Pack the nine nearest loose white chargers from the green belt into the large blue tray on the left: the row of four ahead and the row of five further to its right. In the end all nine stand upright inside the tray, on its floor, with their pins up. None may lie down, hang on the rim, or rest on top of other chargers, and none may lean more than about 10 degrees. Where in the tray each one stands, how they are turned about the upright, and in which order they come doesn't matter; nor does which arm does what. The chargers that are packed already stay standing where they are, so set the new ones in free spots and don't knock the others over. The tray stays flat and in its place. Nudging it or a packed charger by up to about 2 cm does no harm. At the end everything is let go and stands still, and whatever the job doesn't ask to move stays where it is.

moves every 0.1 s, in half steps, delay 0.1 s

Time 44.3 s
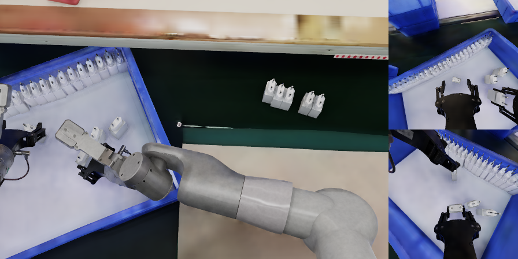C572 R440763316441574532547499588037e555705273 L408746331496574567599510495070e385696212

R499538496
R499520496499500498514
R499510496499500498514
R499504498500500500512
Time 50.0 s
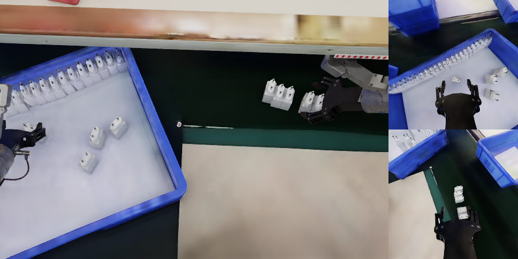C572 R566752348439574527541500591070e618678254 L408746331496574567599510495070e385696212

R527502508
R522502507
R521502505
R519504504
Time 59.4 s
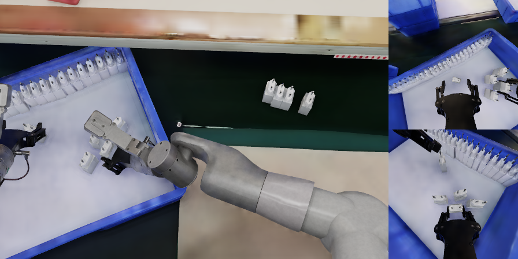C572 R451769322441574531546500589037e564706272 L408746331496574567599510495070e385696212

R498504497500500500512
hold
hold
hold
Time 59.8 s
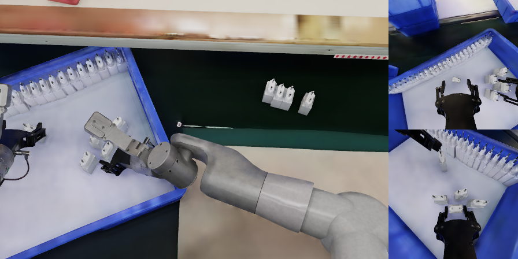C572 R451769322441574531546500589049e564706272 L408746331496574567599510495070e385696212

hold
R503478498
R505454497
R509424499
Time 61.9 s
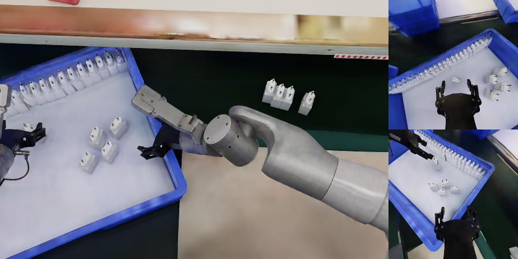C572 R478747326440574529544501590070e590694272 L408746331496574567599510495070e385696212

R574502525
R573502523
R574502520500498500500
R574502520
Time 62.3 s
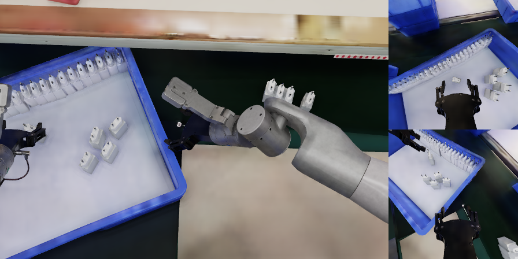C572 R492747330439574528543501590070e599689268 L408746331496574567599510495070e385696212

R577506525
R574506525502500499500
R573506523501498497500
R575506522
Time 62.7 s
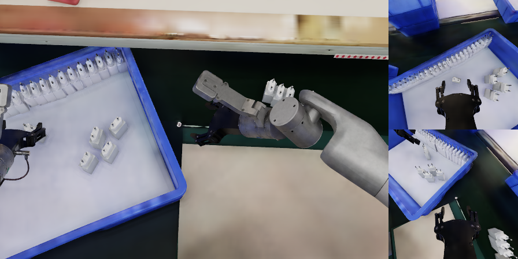C572 R506748334439574528542501591070e606685264 L408746331496574567599510495070e385696212

R574506525e525494476
R575508522500500500500e523498477
R571510520
R574512520500498500500
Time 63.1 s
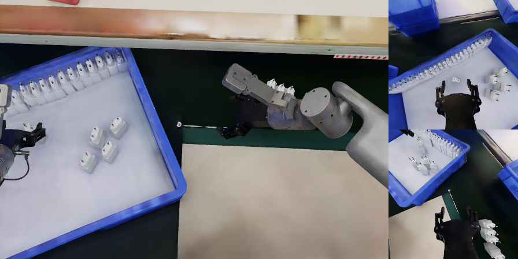C572 R520749338439574527540500591070e611683260 L408746331496574567599510495070e385696212

R574510520
R575506522
R575506522
R573506523500498500500
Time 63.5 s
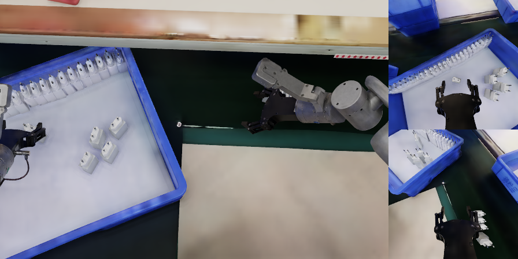C572 R534751342438574526539500592070e614681258 L408746331496574567599510495070e385696212

R573504523
R573502523
R574502520
R574502520501498497500
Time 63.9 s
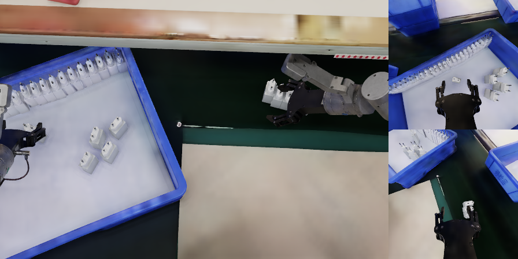C572 R548752346437574525538501593070e615679257 L408746331496574567599510495070e385696212

R572502521
R543500514e497508502
R534502511e496510501
R534502508
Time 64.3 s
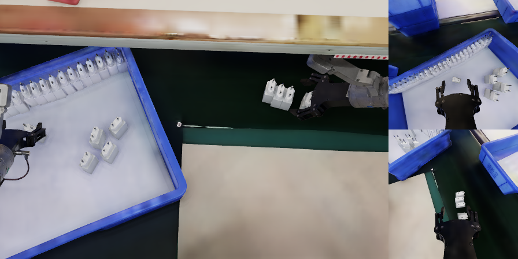C572 R559752349438575525537500593070e615679257 L408746331496574567599510495070e385696212

R541504511498498501500
R527500508
R520498508
R519500507
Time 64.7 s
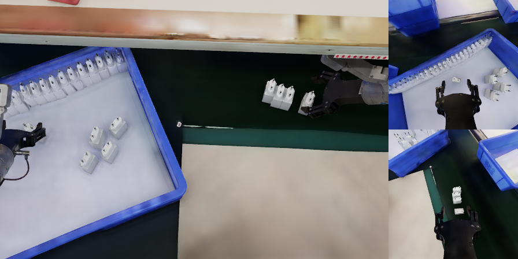C572 R566752351437574524536501593070e614680258 L408746331496574567599510495070e385696212

R519500507
R515500504
R514500503
R514500503
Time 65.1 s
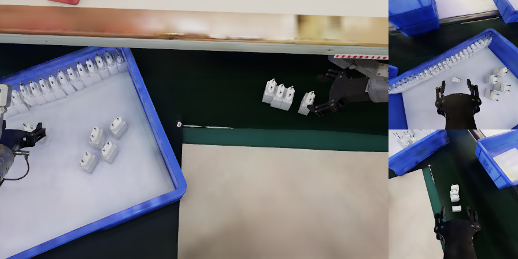C572 R569752352437574524536501593070e613680259 L408746331496574567599510495070e385696212

R514500503
R509500503
R504500502
hold
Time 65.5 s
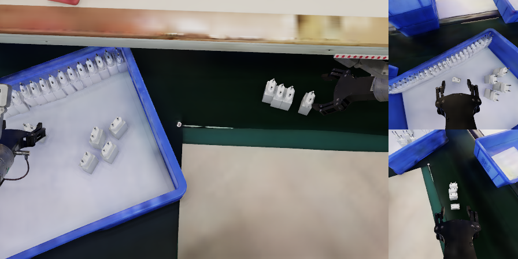C572 R571752352437574524536501593070e613680259 L408746331496574567599510495070e385696212

hold
hold
R497522499
R494544502500498500500
R492562498
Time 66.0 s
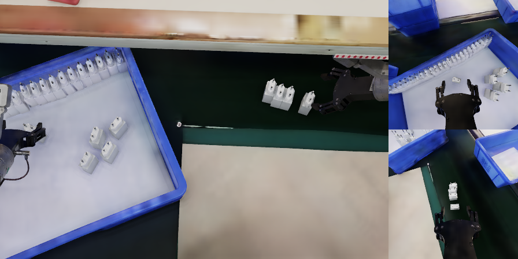C572 R571754353437574524536500593070e612681260 L408746331496574567599510495070e385696212

R490566499500498500500
R492568498
R492568498
R494558499
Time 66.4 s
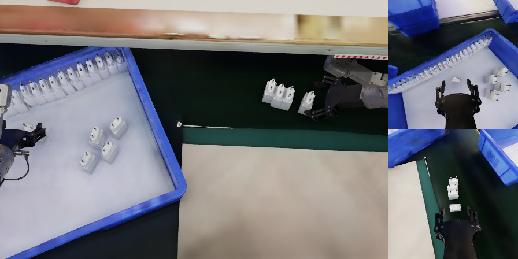C572 R570766353437574524534499594070e607686263 L408746331496574567599510495070e385696212

R494548499
R496526498497500499460
R498512497497500499460
R500502500500500500460
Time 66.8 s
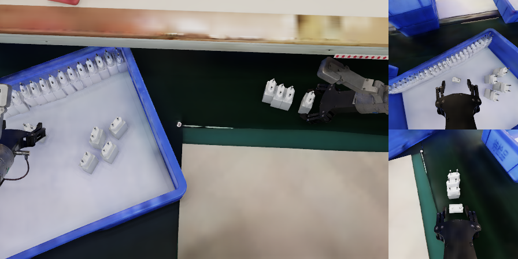C572 R569773353437574523534500594050e602690266 L408746331496574567599510495070e385696212

R500502500500500500470
R500502500500500500475
R499502498500500500475
R499500498500500500475
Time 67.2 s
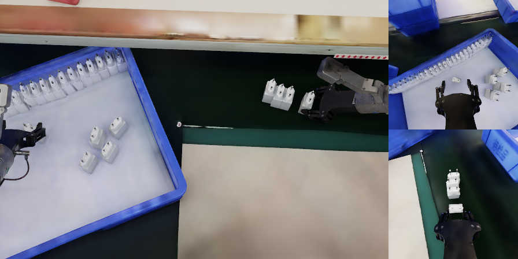C572 R569773353437574523534500594036e602690266 L408746331496574567599510495070e385696212

R505482497
R512464497
R518448498
R518442498
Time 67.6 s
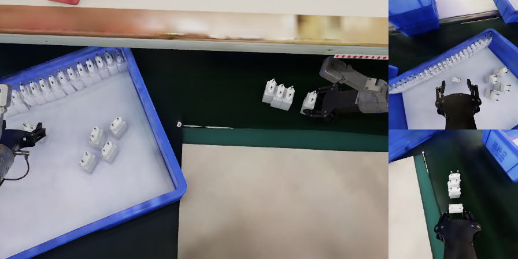C572 R570770352437575522534501594036e605688264 L408746331496574567599510495070e385696212

R512460499
R505482504
R498494501
R497496502
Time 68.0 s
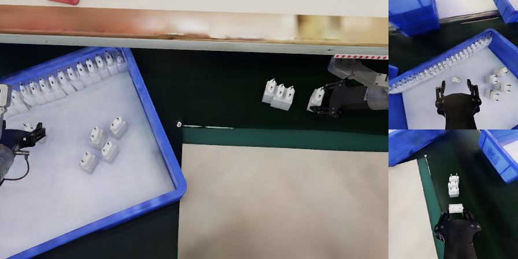C572 R572764352437575523534500594036e609685262 L408746331496574567599510495070e385696212

R497496502
R499496503
R499496503
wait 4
R477488494
R455478487501502502490
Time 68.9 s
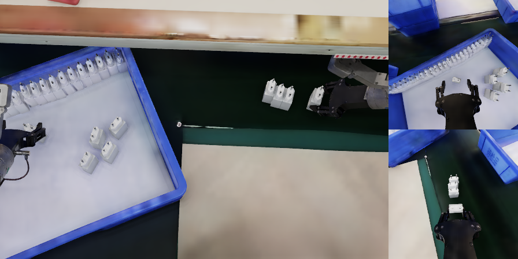C572 R571763352437574523535500594036e609685262 L408746331496574567599510495070e385696212

R441470484502502503490
R442470481502504503490
R438470479
R438470476499502503490
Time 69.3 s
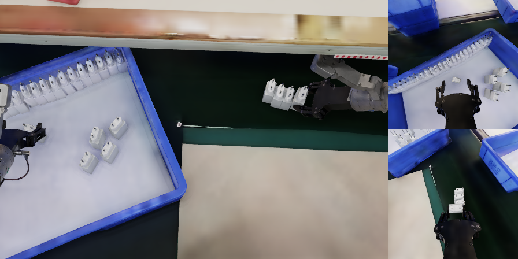C572 R560757349436573525537500593036e613683258 L408746331496574567599510495070e385696212

R438472479501504504490
R436472480
R436478476501502502490
R432478478
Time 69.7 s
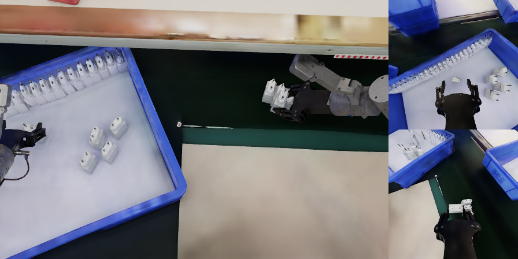C572 R547752346436571527539500592036e616682255 L408746331496574567599510495070e385696212

R432482478501502502490
R431482479e495518496
R428488476502500503490e492522498
R428492476
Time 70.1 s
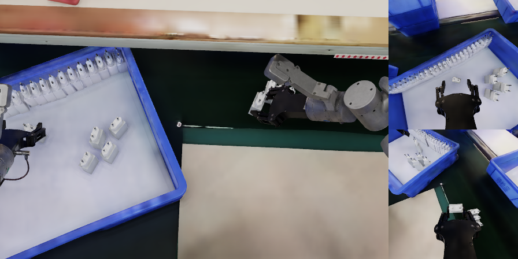C572 R534747342435570530541499591036e615683255 L408746331496574567599510495070e385696212

R429496473499502503490
R427492477
R426494475
R426494475499500503490
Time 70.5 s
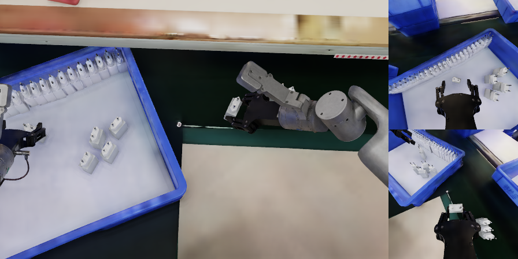C572 R520746338435569531543500590036e613687256 L408746331496574567599510495070e385696212

R424494477
R426496475501500502490
R424494477e467534512
R426496475e465538512
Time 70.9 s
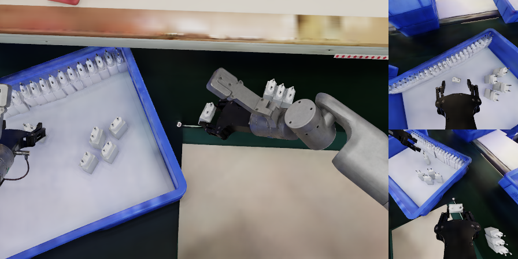C572 R506744335435569532544499590036e608691260 L408746331496574567599510495070e385696212

R424498474498500501490
R424498474
R423496475499500498490
R424496477
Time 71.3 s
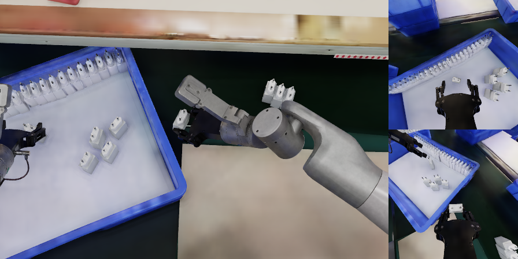C572 R492743331436569532545500590036e600697263 L408746331496574567599510495070e385696212

R423496475499500498490
R426500475498502497490
R424502477497502495490
R423504475495500496490
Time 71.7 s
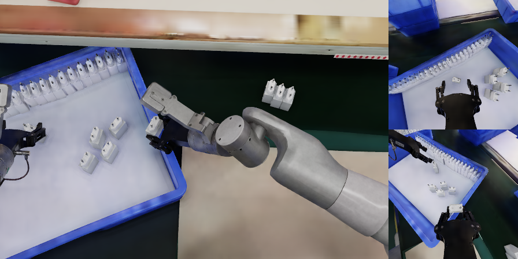C572 R478743327438571533546499589036e589702267 L408746331496574567599510495070e385696212

R427514477496500498490
R432526478498502497490e442508517
R449550481e457502512
R464560490499498496490
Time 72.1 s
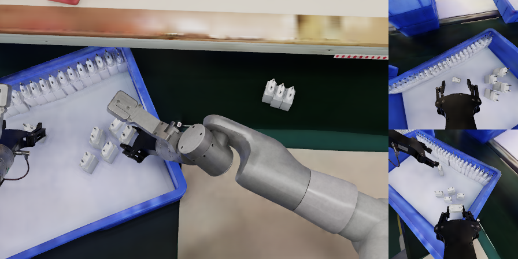C572 R464747323440573532547500588036e577705270 L408746331496574567599510495070e385696212

R486572497
R492574496
R499574496
R499570496
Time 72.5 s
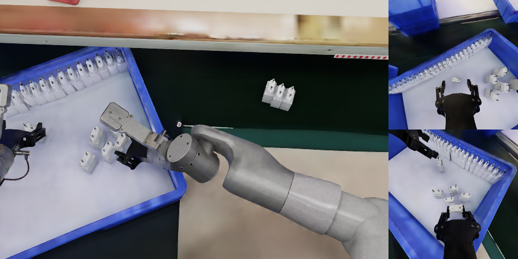C572 R461760323441574532547500589036e573706270 L408746331496574567599510495070e385696212

R499554496
R499540496
R498520497500500500514
R501510497500500500514
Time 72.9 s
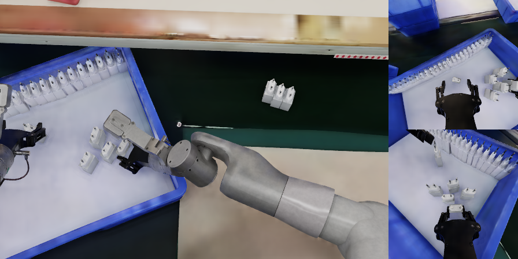C572 R461769323441574531547500588036e572708269 L408746331496574567599510495070e385696212

R501504497500500500512
R501504497
R501504497
R501504497
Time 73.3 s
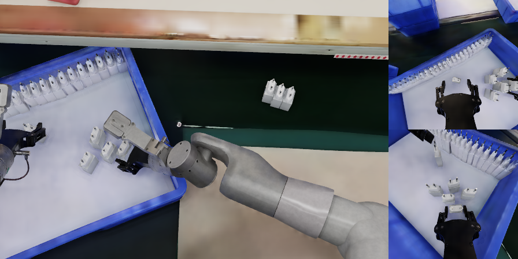C572 R460769323441574531547500588049e572708269 L408746331496574567599510495070e385696212

hold
R503478498
R506456498
R507426500
R512412499
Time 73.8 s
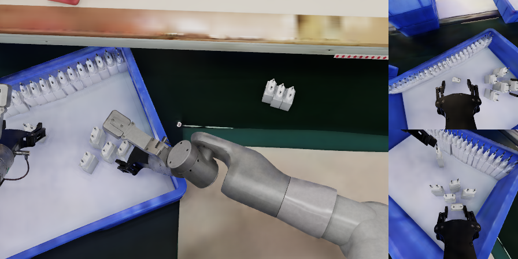C572 R461764321441575531547500588049e573708269 L408746331496574567599510495070e385696212

R514406500
R517410500
R511446502
R502478503
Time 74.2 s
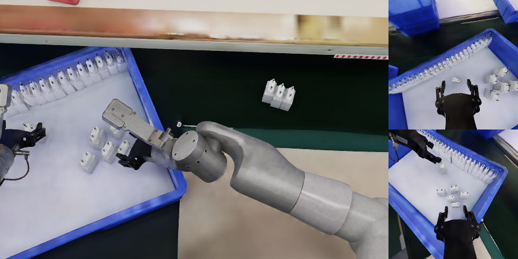C572 R464748321441575531547500588049e576705270 L408746331496574567599510495070e385696212

hold
hold
hold
R526498509500500500522
R552498520500498500522
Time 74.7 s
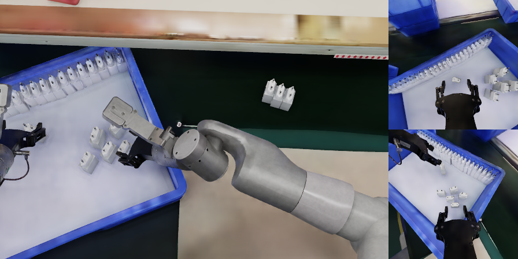C572 R465747321441574531546500589052e578704270 L408746331496574567599510495070e385696212

R571500530500498500516
R573500530
R576500531502498499500e559458499
R575500529e557456495
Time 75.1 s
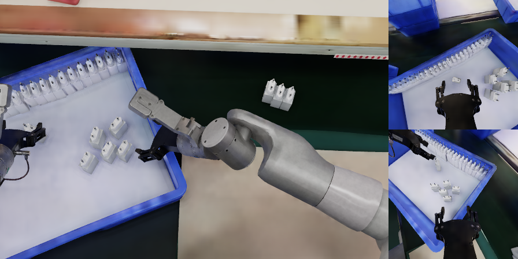C572 R477747325440574529545501589070e588699269 L408746331496574567599510495070e385696212

R577500532
R573502530502498499500
R573506530
R576506531501498497500
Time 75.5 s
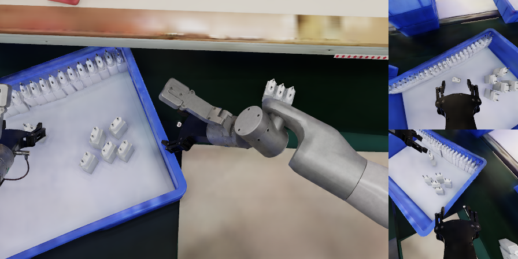C572 R491747330439574528543501590070e598692268 L408746331496574567599510495070e385696212

R575506529
R576506531
R575510529500498500500
R575510529
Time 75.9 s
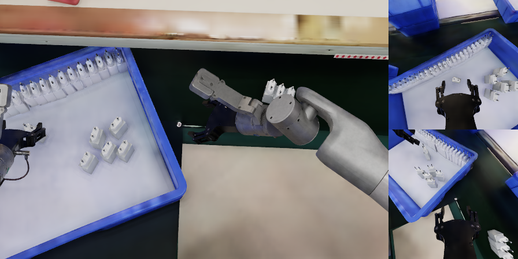C572 R504748335439574527541501591070e605687265 L408746331496574567599510495070e385696212

R576510531
R575510529501498497500
R574510527
R573508530e513498487
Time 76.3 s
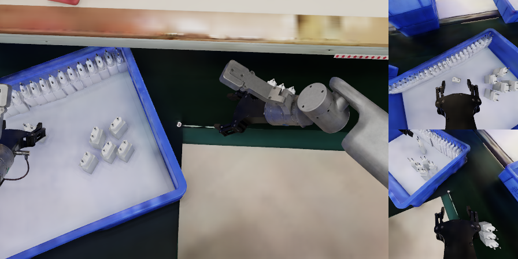C572 R518750340438574526539500592070e609684262 L408746331496574567599510495070e385696212

R574508527500498500500e511500488
R573508526
R574508527
R574506527500498500500
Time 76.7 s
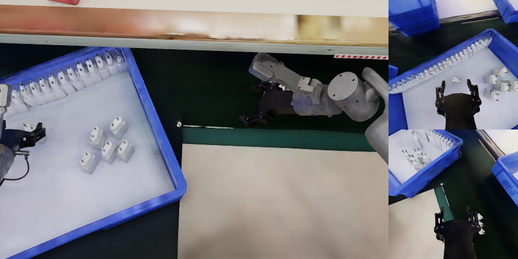C572 R532751346438574525537501593070e611683261 L408746331496574567599510495070e385696212

R574504527
R572502529
R544500519
R539502515501498497500
